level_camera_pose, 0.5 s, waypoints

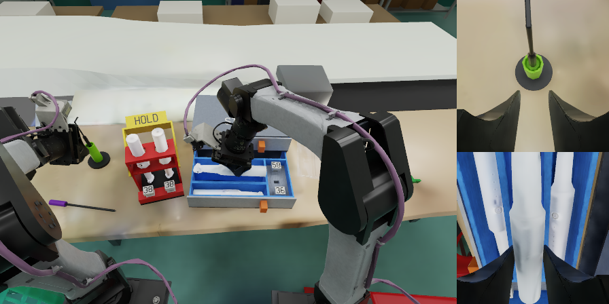R 35 530 379, -30 95 0, 2 1 100, 30. L -403 520 427, 3 56 83, 100 1 -4, 31. Camera 628, 2 77 64, 100 -2 0
R509632345470595500502501600030 L399630357503556583600501496031

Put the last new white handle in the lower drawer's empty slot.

R508634344470595501503500600000 L399630357502555583600502496032
